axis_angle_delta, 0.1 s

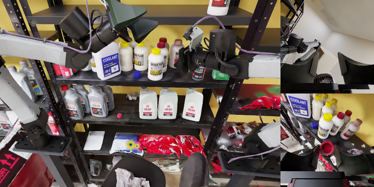R 283 -137 150, 73 66 -18, 68 -69 24, 47. L 75 -12 365, 0 -83 55, -69 40 60, 62. Camera -381 -48 460, 80 10 -59, 12 -99 -1

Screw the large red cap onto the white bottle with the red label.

right position: -3.4 0.8 5.2; rotation: 0.28 -0.86 0.43 16.1; gripper: 0.2
left position: 0.0 0.0 0.0; gripper: 6.1
